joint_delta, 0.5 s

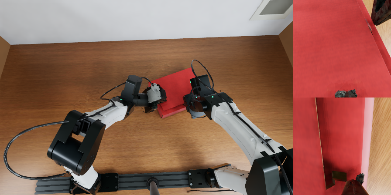R joints 12 86 52 -37 -1 85, 306 -175 81, 30 9 -95, -90 -29 -32, 0. L joints -28 109 54 13 48 34, 331 -64 88, 10 -89 -45, -99 -11 0, 0. Camera 68 20 797, 37 -1 -93, -4 -100 -1

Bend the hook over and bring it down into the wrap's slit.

R501511509504500505500 L498507496489483500500
